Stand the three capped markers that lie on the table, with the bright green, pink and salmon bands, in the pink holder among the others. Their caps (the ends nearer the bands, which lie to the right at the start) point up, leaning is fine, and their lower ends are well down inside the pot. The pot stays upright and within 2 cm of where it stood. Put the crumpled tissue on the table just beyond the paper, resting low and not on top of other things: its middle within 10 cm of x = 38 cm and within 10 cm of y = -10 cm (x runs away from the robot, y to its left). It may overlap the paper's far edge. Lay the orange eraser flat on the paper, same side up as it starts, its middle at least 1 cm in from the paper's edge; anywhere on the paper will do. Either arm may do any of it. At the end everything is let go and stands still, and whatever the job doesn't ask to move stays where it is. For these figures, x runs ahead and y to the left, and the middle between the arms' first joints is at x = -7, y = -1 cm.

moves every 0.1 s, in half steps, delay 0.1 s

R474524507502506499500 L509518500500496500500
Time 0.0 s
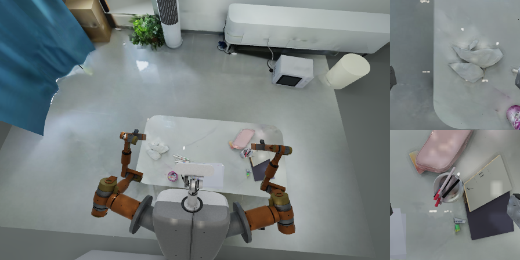C569 R627811334503596529600499493084e629806259 L397810352501596527600500494084e385806281

R448552509502512499500 L512532505501490502500
R429568510506524499500 L518544504500478500500
R421576513511534499500 L521550505500468500500
R416580512510536497500e419520443 L524554503500464500500
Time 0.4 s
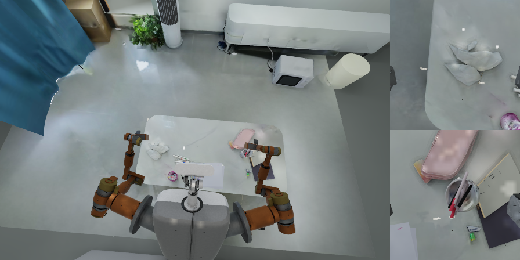C569 R616821338508594534598499478084e619809253 L400818352498596527600500507084e389808276

R418578511510536497500e420512449 L524554503500462500500
R421576511509536495500 L524554503500462500500
R421576511508536494500 L525554505500462500500
R421576511510536493500 L523554506501460502495
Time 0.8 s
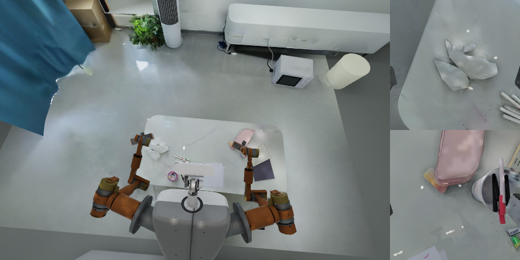C569 R599837342521590537587500451084e600812243 L406830352491596525594500535084e398811269

R422576511510536493500 L522554504501460502495
R429582510507534492500 L524554503500462500500
R436588510507534492500 L525554505500462500500
R453596508507534492500 L525554505500462500500
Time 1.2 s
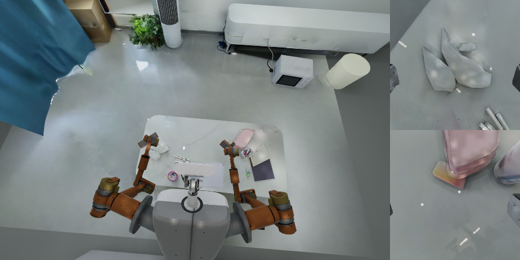C569 R585852345534587536572500431084e585810241 L411841352485597521581500559080e407811264

R465604507504534491500 L523552506500462500500
R487612505501520493500 L522554504500462500500e515496503
R507614505500506496500 L521554505501462502500e508498507
R529590512 L514558506501466502500
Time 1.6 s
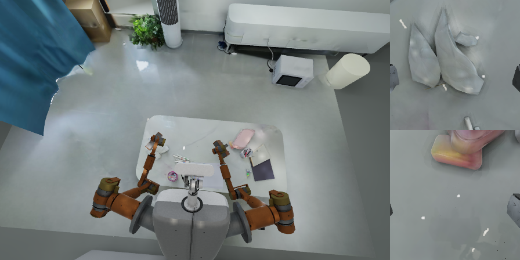C569 R577878348546583531555501416084e576807248 L417855351479597514556500583080e416810263

R543566518 L513562507503470501500
R541538519 L512564505503484501500
R535520516 L507564505e475504504
R528514510 L500556504e466504508
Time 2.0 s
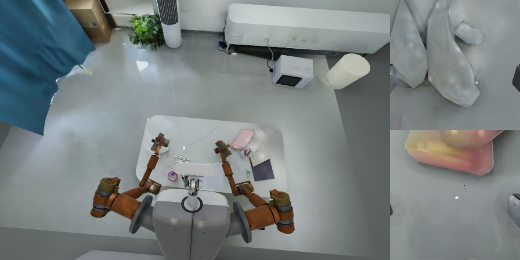C569 R585890352547583531554500416084e581807254 L421869352478597511542500591080e418810263

R522510509 L494544505
R512508501 L495522507
R504504495 L496504506
R501504493 L496498506
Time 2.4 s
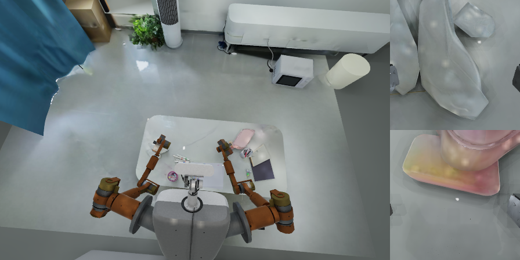C569 R588891355548582531554501416084e583807256 L421877351477597510542500591080e414810263

R500504496 L496498506
R500504496 L496498506
R501504493 L497498504
R500502496
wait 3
R506506504500508500500 L497518499
R514512509500514500500 L496536497500498500500
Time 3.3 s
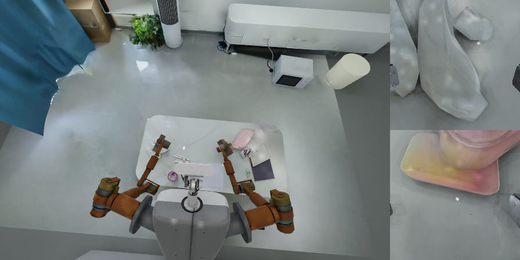C569 R589891354548583530553500415084e583807257 L421878352477597511542500591080e414810263

R518512513500508500500 L496540497
R523510515 L499538498
R522508513 L499530498e480500508
R518508509 L499522498e478500509
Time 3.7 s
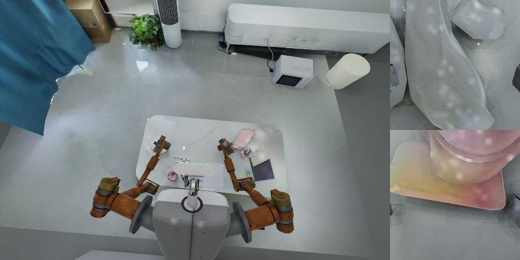C569 R592894357549583527549500413084e583806261 L421885352477597511541499591080e413811263

R511504508 L497514499
R506502504 L500510500
L501506502
R501502502 L500504500
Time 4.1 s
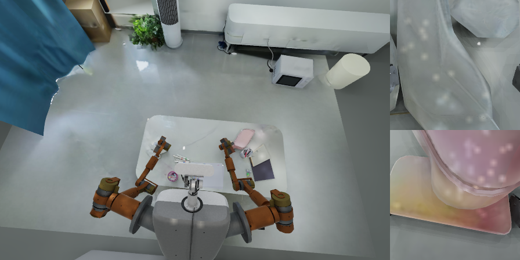C569 R595895358550582527549500413084e582805262 L420888352477597511541500591080e410811264

R501502502500500500478 L500502500500498500460e486500507
R500500500500500500478 L500500500500498500460e484500508
R500500500500500500488 L498500501500500500460
R498500501500500500488 L499502498499500498460
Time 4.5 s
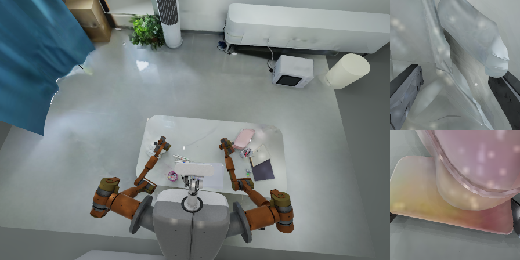C569 R595895359549582528549500413075e581805262 L421888353477597511540499592045e409811265

R500500500500502500488 L500500500499500498472
L500500500500500500481
Re509502500 L502500499500500500481
Re510502502 L500500500500500500481
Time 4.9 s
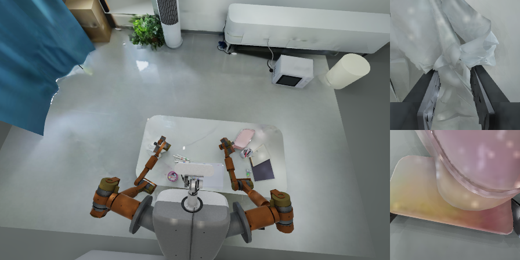C569 R595895359549582528548500412075e580805262 L420889352477597511540499592019e409811265

Re510502502
Re510502502
R491500496 L500476500
R482500491 L500450500
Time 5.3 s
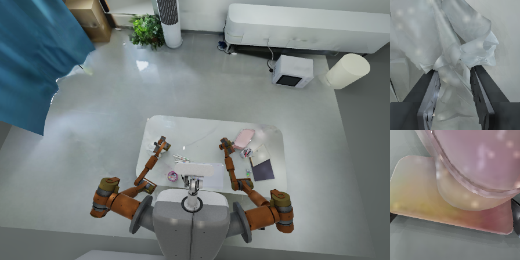C569 R595895359549582528548500412075e579805262 L420888352477597511540499592019e409811265

R475500486 L503414501
R471498483 L505384502
R469498482 L542392503501520502490
R466498482 L579408505501538502490
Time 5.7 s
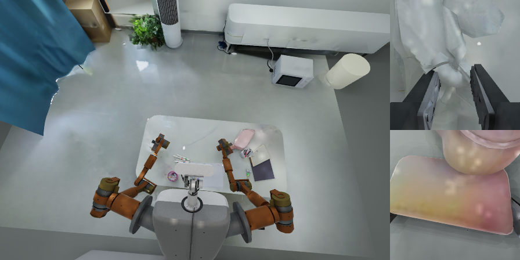C569 R590895356550582527548500412075e576804260 L421869352477597511543500590019e409810266

R456486475 L604448505501552502490e510492520
R446472469e482502469 L616482508503560501490e503494519
R438458462501482502490e491512435 L620496506503562501490
R438448458500466500490 L622498505504564503490
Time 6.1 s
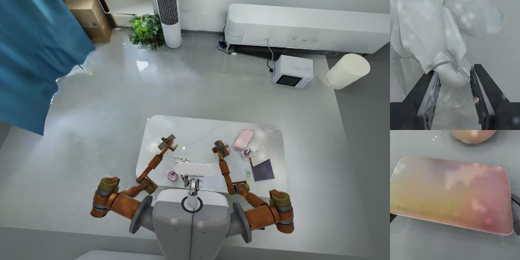C569 R580890350549582529551500414075e573805253 L445859353482596520575500566019e413809269

R449462441500460500490 L623498507504564503490
R456476428500454500490 L623498507503562501490
R465490419500454500490e559518387 L623498504504562500490e516484539
R472500415500454500490e578516397 L623498504504564500490e514482545
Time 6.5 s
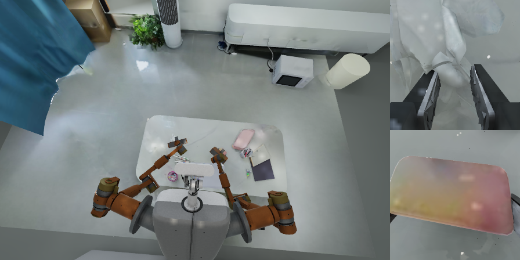C569 R568882337537582543576500435075e576808230 L472859353494596529598500522019e418806274

R478502413500452500490 L623498507504564500490
R479502412500454500490 L624498509504562500490
R477502411500452500490 L623504502504562498490
R475500412500452500490 L623508500504562498490
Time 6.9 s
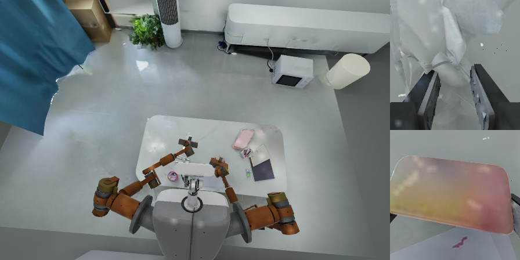C569 R561882319519582554594500466075e592809209 L498860354509595531596499473019e424802283

R478506413499462498490 L618534485502546499490e551466534
R479512412499472498490e560484447 L614554473502528499490e564466519
R485528436500486500490e533490467 L595574462500512500490
R492542462 L582584454
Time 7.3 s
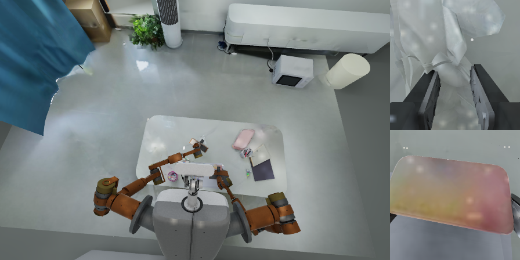C569 R556883302505582556600500491075e605807197 L520867351519594528584499446019e434796288

R495538482 L562570459
R499532494 L550552466
R500524500 L529544474e542474494
R501518502 L523528484e534476501
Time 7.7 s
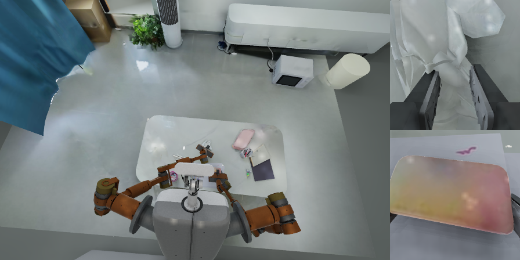C569 R555892297504582557600500492075e606806195 L535884342519594527584499445018e451789283

R501512502 L518518491
R501508502 L514514493
R501504502 L507508496
hold
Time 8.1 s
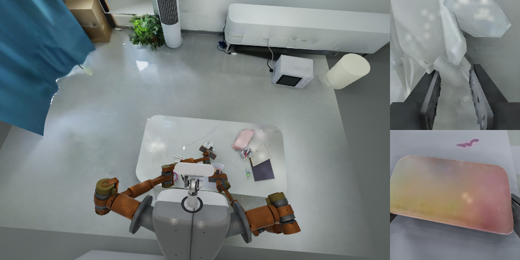C569 R555894297504582557600500492075e606807196 L541886340520594529582499443018e457784283

L495504498
L495504498
L495504498
L495504498
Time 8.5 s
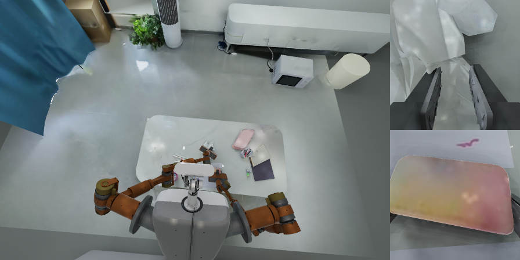C569 R555894297504582557600500493075e606807196 L542886340521594528582499443018e458784284

L495504498
L495504498
L495504498
L495504498
L495504498
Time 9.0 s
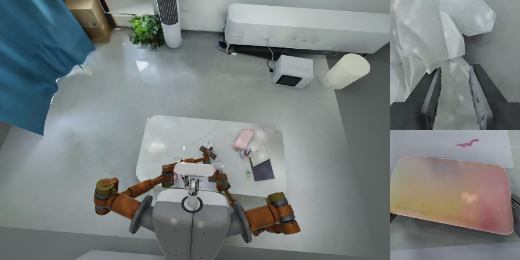C569 R555894297504582557600500493075e606807196 L542886340521594528582499443018e458784284

L495506498
L495504498
L495504498
L495504498
L496504500
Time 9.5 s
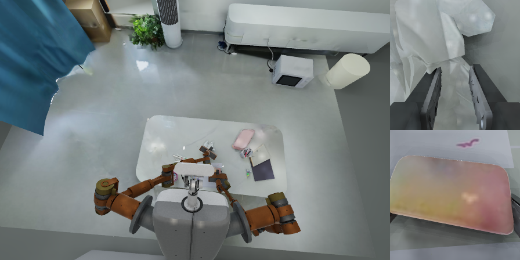C569 R555894297504582557600500493075e606807196 L542886340521594528582499443017e457784284

R500500500500500500514 L495504498500498500535
R500500500500500500510 L495502498500498500535
R500492491 L494492501499500503523
R500486482 L498476501
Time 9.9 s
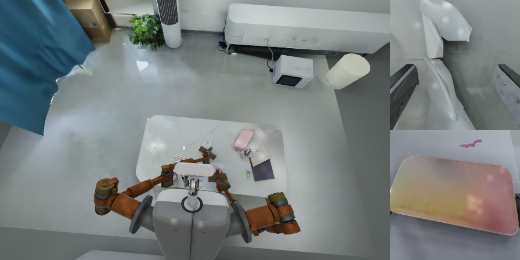C569 R555894297504582557600500492085e606807195 L540887340520594528583499445052e456785284

R497476477 L498452501500502500507e454514537
R497466472 L497432499500502500507e445512546
R501440484498500501500 L469432489490526507511
R505416497 L448434477483548515510
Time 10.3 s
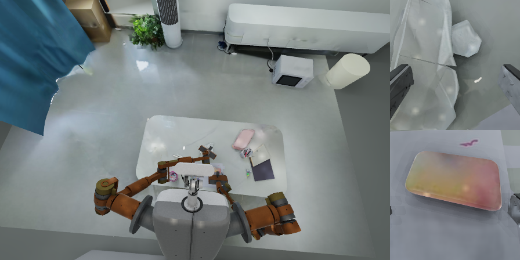C569 R555887292504582556600500492085e607805191 L538876338519595524580499440063e448787291

R525406519487500502500 L429460471481554521511
R550402535478500500500 L417488466482558523509
R559404546479500502500 L413496461486558525500
R560408550477500503500 L411498462487558527500
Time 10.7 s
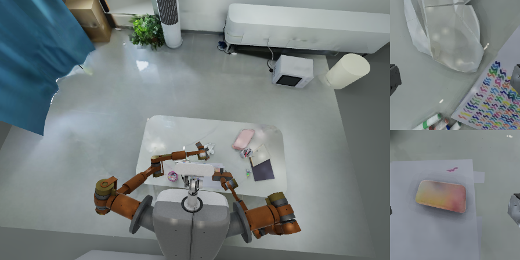C569 R560870295504588548600499493085e608805192 L525869332512599506553499415077e437787300

R562408551477500503500 L412498460490560530500e473492527
R561406554479500504500 L415496461495560530500
R556418548483502502500 L422498466498546523500
R549428542489502501500 L427498468500534518500
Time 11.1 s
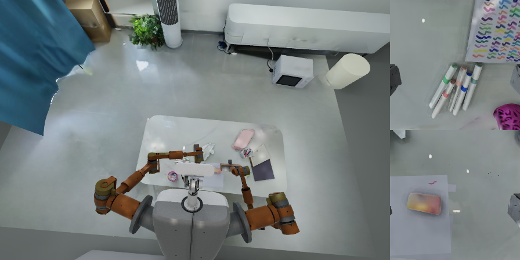C569 R576848306502595530600500493085e609811214 L504868322489599499505499400077e431786305

R525460527 L458500483500518509500
R505490509 L489502497
hold
hold
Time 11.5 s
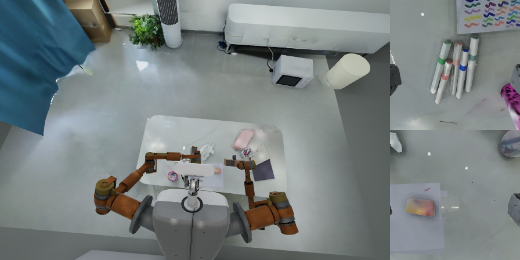C569 R581841311502596528600500492085e609813224 L497868318482598500494499400077e427788306

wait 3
L482522514502518504460
L464546527503536510460
L462558531502540513463
L469564527504540512478
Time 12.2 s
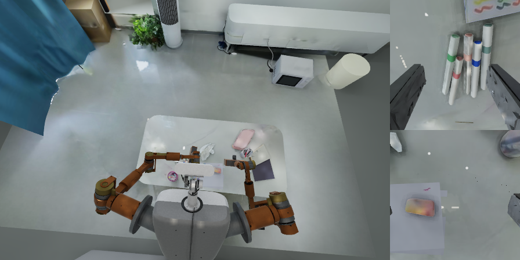C569 R581841311502596528600500492085e609813224 L492875322479598505476499403034e426788306

L482552514503522505493
L495538503
L498518501
hold
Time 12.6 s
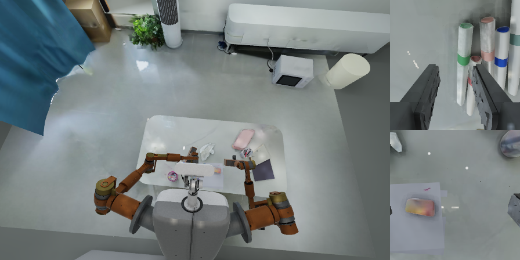C569 R581841311502596528600500492085e609813224 L488885326476597509463500407021e427788305

hold
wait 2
L502510495
L503520492
L503524492
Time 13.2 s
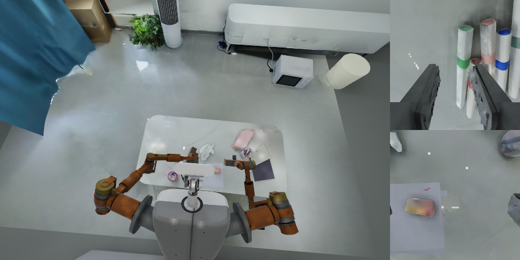C569 R581841311502596528600500492085e609813224 L488886325476597509463500407021e428789304

L502522495
L501518497
L502514499
L502506499
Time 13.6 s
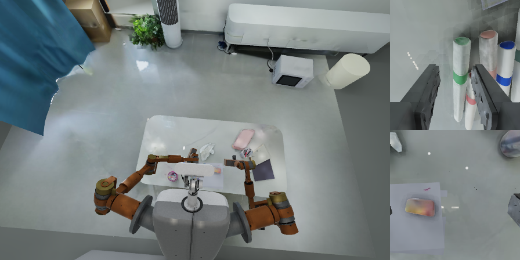C569 R581841311502596528600500492085e609813224 L489890324476597509463500407021e429789302

hold
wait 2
L500504500500502500500
L500510500
L499514498
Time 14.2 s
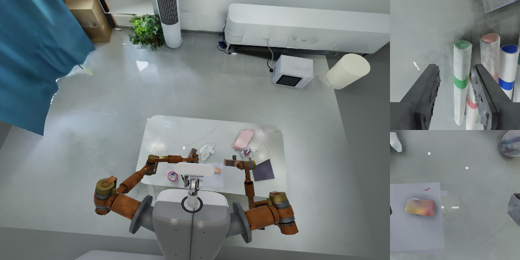C569 R581841311502596527600500492085e609813224 L489892324476597509463500407021e430790301

L502516499
L502514499
L502510499
L500506500
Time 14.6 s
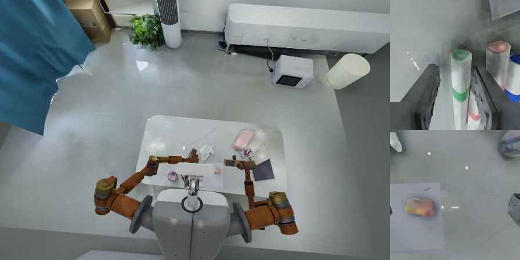C569 R581841311502596527600500492085e609813224 L489895324476597509463500407021e431790300

hold
hold
hold
L500500500500500500485
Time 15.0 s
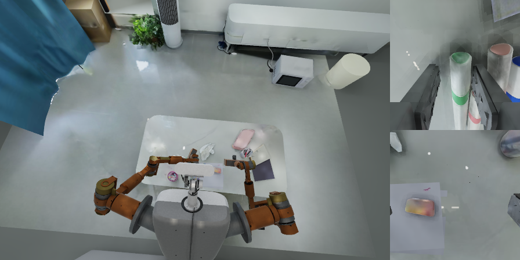C569 R581841311502596527600500492085e609813224 L489895324476597509463500407021e432790299

L500500500500500500485
L500500500500500500494
L500500500500500500494
L500500500500500500494
